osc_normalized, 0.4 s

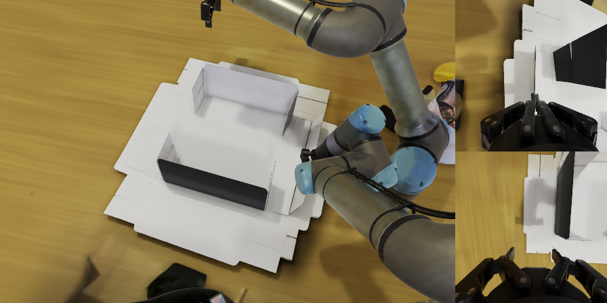R 731 -516 252, 0 0 -100, -14 99 0, 87. L 246 -192 89, 29 5 -96, 95 13 29, 3. Camera 236 407 1070, 23 -48 -85, -90 -43 0

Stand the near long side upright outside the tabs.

[0.000, 0.000, 0.000, 0.000, 0.000, 0.000, -1.00, 0.098, 0.011, 0.172, -0.020, 0.123, -0.004, 1.00]
